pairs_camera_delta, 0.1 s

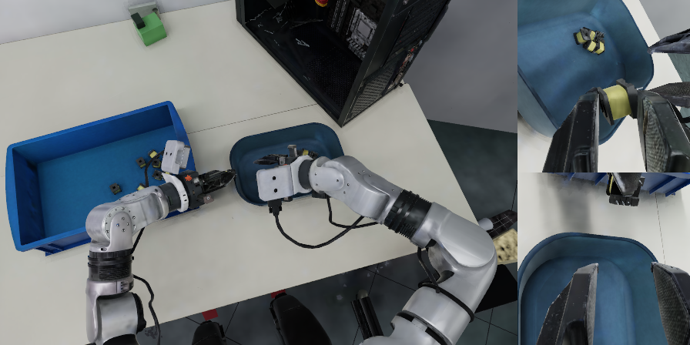R 3 -2 671, -72 -4 69, -13 -97 -19, 28. L -60 6 671, 79 -31 53, 58 9 -81, 19. Camera 761, 0 -37 -93

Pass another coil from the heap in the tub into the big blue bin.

R: position x=+38 y=-9 z=+14 rotation rx=-7.5 ry=+4.6 rz=+14.1 grip=+1 | L: position x=-55 y=-12 z=-6 rotation rx=+0.6 ry=-17.9 rz=-8.7 grip=-19
